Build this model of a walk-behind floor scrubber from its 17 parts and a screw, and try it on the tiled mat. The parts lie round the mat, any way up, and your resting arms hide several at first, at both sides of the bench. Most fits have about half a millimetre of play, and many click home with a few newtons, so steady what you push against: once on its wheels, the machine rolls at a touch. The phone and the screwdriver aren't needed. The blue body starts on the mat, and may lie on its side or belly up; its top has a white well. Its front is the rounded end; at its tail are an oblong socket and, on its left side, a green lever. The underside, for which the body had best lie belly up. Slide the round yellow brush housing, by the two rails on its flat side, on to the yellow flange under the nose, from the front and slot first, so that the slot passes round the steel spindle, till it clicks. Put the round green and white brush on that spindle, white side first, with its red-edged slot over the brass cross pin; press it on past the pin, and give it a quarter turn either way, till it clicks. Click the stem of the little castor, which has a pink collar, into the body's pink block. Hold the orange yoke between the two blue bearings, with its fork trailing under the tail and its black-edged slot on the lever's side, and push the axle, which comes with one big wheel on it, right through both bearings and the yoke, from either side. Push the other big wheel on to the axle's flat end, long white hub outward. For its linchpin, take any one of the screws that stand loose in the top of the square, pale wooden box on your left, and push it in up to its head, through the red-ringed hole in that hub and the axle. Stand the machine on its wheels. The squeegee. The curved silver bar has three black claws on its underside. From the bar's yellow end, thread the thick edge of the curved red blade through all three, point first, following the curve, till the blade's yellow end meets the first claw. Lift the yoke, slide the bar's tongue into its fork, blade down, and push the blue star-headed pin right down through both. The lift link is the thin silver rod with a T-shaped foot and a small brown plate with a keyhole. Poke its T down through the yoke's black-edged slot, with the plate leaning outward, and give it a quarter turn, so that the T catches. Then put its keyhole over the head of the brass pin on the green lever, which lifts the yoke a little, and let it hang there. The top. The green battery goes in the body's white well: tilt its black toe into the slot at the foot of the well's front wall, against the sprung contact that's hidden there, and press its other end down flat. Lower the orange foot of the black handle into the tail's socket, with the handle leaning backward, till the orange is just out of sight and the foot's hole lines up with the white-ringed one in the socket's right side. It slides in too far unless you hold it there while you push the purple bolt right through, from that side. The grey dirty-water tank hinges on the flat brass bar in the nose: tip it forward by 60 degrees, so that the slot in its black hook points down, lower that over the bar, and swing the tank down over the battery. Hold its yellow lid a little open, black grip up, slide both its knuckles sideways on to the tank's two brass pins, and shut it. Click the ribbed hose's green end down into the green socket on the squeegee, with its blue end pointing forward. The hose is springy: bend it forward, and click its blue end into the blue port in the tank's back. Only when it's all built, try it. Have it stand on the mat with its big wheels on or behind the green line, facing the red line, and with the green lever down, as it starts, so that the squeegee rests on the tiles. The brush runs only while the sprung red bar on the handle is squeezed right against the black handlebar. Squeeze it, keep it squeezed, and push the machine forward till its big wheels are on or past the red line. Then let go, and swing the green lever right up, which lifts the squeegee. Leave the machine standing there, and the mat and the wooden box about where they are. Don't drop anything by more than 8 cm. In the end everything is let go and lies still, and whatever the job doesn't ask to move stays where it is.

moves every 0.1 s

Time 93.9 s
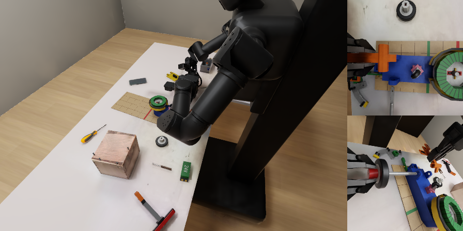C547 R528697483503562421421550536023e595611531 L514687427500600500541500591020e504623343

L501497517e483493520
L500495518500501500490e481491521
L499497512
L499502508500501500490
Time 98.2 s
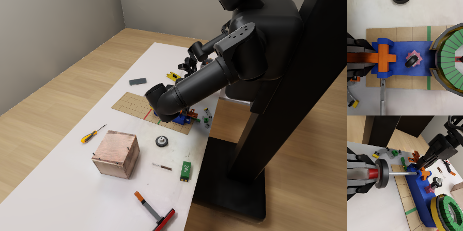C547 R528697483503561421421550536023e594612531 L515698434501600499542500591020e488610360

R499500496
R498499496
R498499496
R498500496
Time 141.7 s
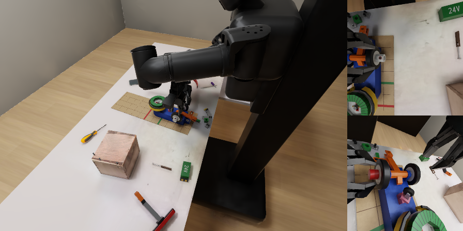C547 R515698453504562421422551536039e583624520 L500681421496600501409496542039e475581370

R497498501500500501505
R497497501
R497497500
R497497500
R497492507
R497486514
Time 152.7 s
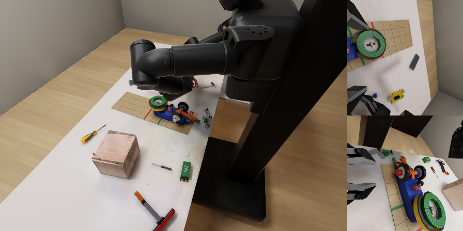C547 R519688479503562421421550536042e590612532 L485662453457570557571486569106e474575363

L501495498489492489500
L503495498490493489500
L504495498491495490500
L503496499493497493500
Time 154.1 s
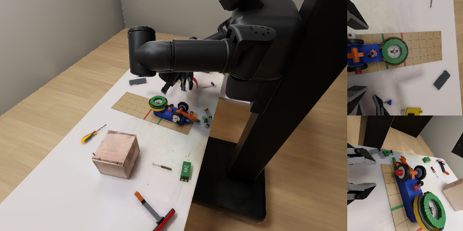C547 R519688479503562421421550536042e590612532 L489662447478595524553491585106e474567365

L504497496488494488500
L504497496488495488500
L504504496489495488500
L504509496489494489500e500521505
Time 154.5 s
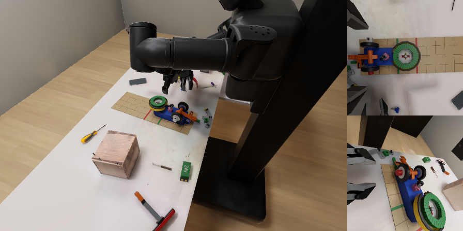C547 R519688479503562421421550536042e590612532 L491662444495600504544499590106e474567369

L504522496493496493500e501533502
L504533500498498496500
L503538499
L502538499e505532502
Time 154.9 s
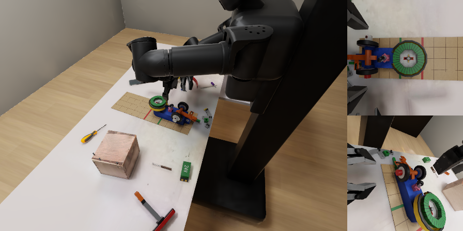C547 R519688479503562421421550536042e590612532 L492675444499600500542500591106e475577371

L502535498e506532499
L504529498
L503523500
L502514499
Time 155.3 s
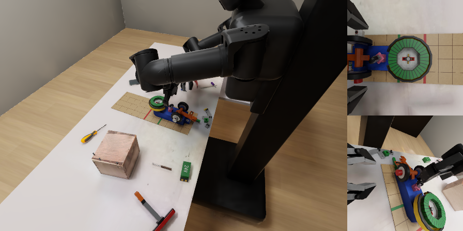C547 R519688479503562421421550536042e590612532 L492685444500600500541500591106e477586372

L502512499
L501512500
L502512499e504514497
L502510499e504514496
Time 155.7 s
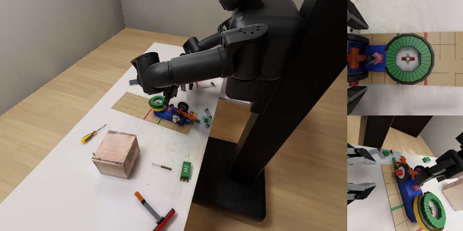C547 R519688479503562421421550536042e590612532 L492689444499600500542501591106e478589373

L502509499
L501509499
L501509500
L502509499
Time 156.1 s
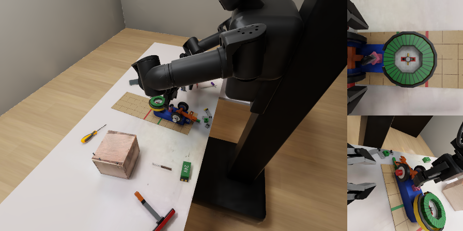C547 R519688479503562421421550536042e590612532 L492692444500600500541500591106e478592372

L502506499
L502503499
Le502505497
Le501505497
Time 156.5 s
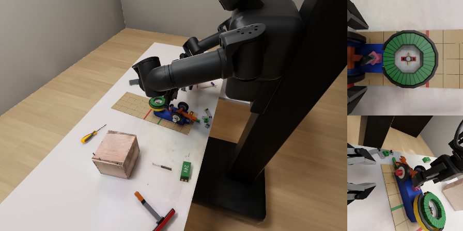C547 R519688479503562421421550536042e590612532 L492693444500600500542501591106e479593373

hold
hold
hold
L500515500
L500529500
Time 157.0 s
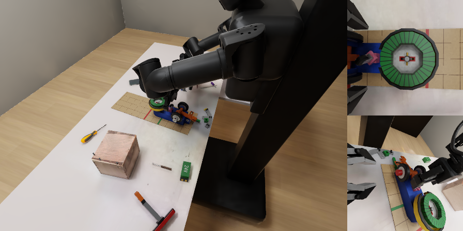C547 R519688479503562421421550536042e590612532 L492697444499600500542500591106e480595373

L503530498
L503525498e509519502
L502520500e509518500
L503518500
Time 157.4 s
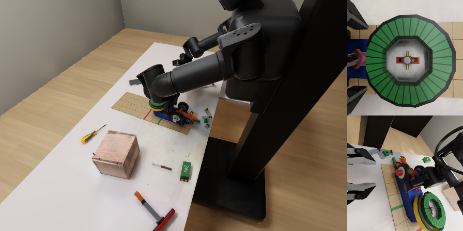C547 R519688479503562421421550536042e590612532 L492707444499600499542501591106e483602375

L502510501
L501503500
L501501500500501499460
L501501501501501499460
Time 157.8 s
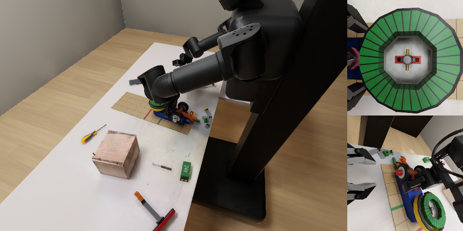C547 R519688479503562421421550536042e590612532 L493708444500600500542500591089e484603375

L501500501501500500460
L500500500500500500460
L500500500500500500460
L500500500500500500460
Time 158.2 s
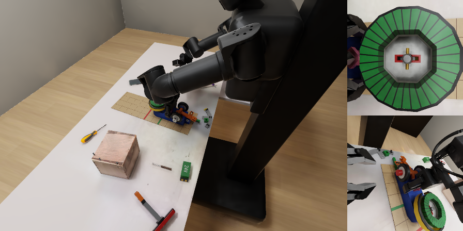C547 R519688479503562421421550536042e590612532 L493708444500600500542500591080e484603375

L500494500
L500488500
L499473503
L498461505e494491485
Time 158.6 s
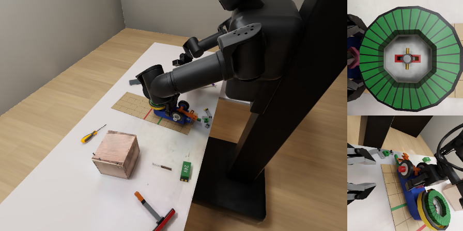C547 R519688479503562421421550536042e590612532 L493702442500600498542501591080e482601373

L498472506e497496489
L500490505
L502498502
L500498502
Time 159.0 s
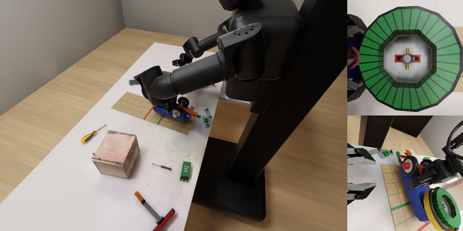C547 R519688479503562421421550536042e590612532 L493698443500600500542500591080e482600369

L500498502
L500498502
L500498502
L499499502
L499499502
L499498502
L500498502
L500498502
L500498502
R499496495496504495540 L503493502508499497490
R498492490491508490540 L506488503515498493490
R497491490490509489540 L506487501517498492490
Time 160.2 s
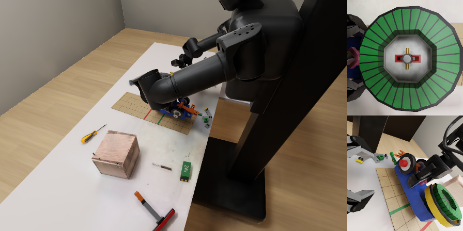C547 R518686476503554416429560537078e590613531 L494695444507599514540485590080e481599362

R496492491491510488530 L507487502517498492490
R496491490490510488518 L508487501517498491490
R496491489490509489508 L508487501517498491490
R498492490490509488500 L507486501517498491490
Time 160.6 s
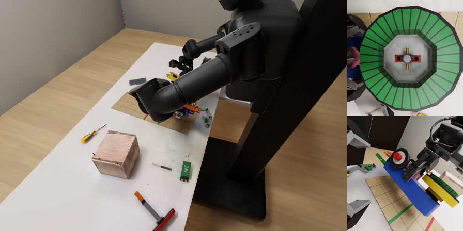C547 R517681471499541409446577535102e588616528 L497689445518590539534457584080e483599349

R498492490490509488500 L508486501517498491490e511505471
R497492490491509488500 L507486501517498492490e513507473
R497492489491509488500 L509487502518498491490
R497492490490510488500 L509486502518498491490
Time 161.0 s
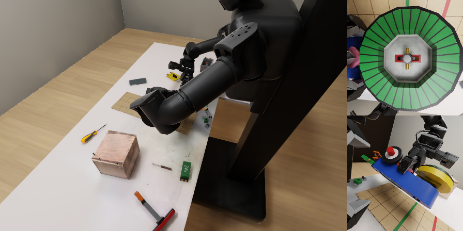C547 R516677466493528404465589528102e588619525 L501684445527574561525433570080e488600338

R497492490490510488500 L507487500517498491490
R498492490490509488500 L506487500517498491490
R497492490490509489500 L507487501517497492490
R497492490490510488500 L508487501517497491490
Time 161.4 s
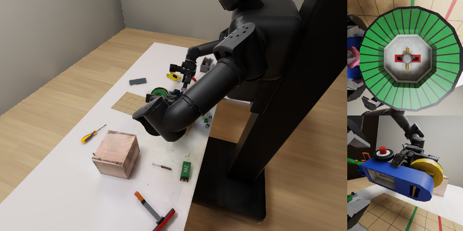C547 R514673461483515403485597517102e590623521 L503678446533553578513415551080e491602333

R498492490490510488500 L508487501517498491490
R498493490490509488500 L507487500517498491490
R498493490490509488500 L507486500517498491490
R497492490490509488500 L507487500517498491490
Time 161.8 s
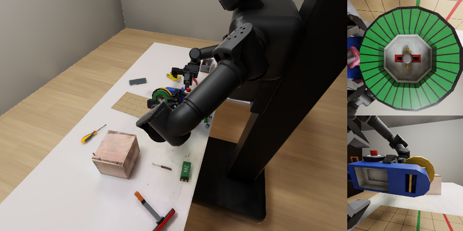C547 R513669457472505404504600504102e592627515 L506673446536527590501404528080e494605331

R498492490490510488500 L507486501517498491490e511515500
R499496495494506493500 L507489501513499493490e510514501
R502501500498502498500 L505491502510498494490
Re499494510 L504491502510499495490
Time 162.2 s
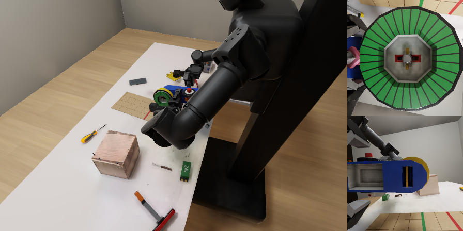C547 R512667455465500406511599495102e595629512 L508669446535507593491401511080e497609331

Re499493512 L504491502510499495490
R502502500 L502494501505499497490
L502497501
L500497502
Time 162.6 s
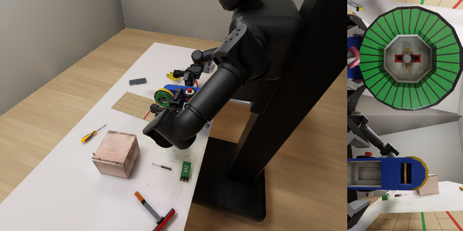C547 R512667455465500406512599496102e595628514 L509668446534501594488401505080e498611332

L500497502
L500497502
L500497501
L500497501
L500497501
L501497501
L501497501
L500497501
L500498501
L500498501
R496500490 L500497501
R493500482 L500497501
R493499480 L500497501
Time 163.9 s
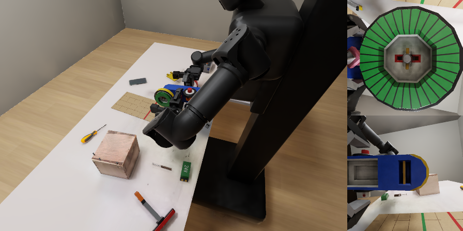C547 R511668451465501406512599496102e594629512 L509668446534501594488401505080e498611332

R494499484 L500498501
R495498487 L500498501
R496498489e495501500 L500498501
R497499491e495500502 L500498501
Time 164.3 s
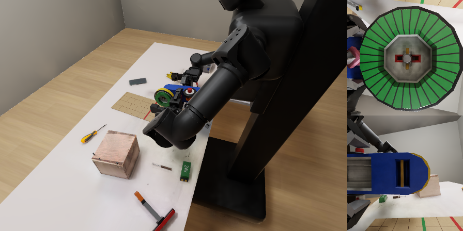C547 R508668446465500406512599496102e593630510 L509668446534501594488401505080e498611332

R499501492 L500498501
R499500493
R497498492
R497498491
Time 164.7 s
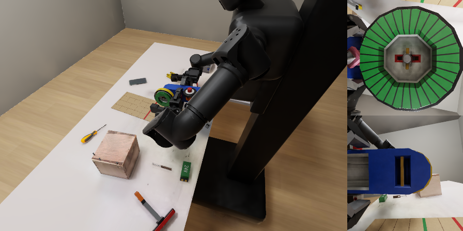C547 R508668443465501406512599496102e592631510 L509667446534500594488401505080e498611332

R498498494
R499499497
hold
R500499498499499501460
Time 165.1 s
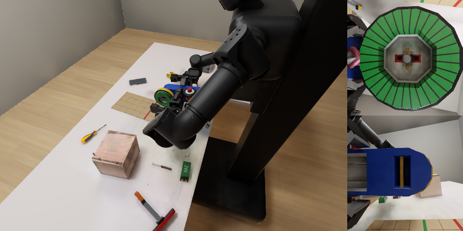C547 R508668442466500406512599496098e592631509 L509667446534500594488401505080e498611332

R500500499499499501460
R500501499500500500460
R501502499500500499460
R501502499500500499460
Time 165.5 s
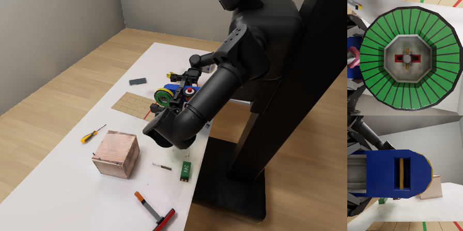C547 R507667443466499406511599495080e592631509 L509667446534500594488401505080e498611332

R501502499500500500460
R501502499
R501502499
R501502499
R500502499
